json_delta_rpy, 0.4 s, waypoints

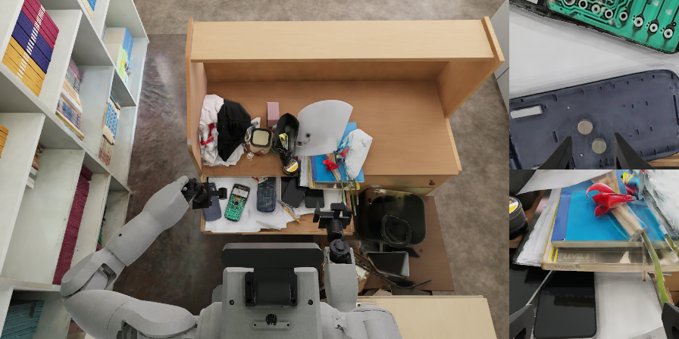R 436 -253 116, 92 -2 -40, -2 -100 0, 90. L 477 224 40, 6 -22 -97, -100 -3 -6, 28. Camera 57 27 1351, 39 1 -92, 0 -100 -1

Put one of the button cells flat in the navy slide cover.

{"right": {"position": {"x": 0.0, "y": 0.1, "z": 0.0}, "grip": 0.99}, "left": {"position": {"x": 5.3, "y": -4.2, "z": -23.0}, "rotation": {"roll": 0.8, "pitch": -0.8, "yaw": -1.6}}}
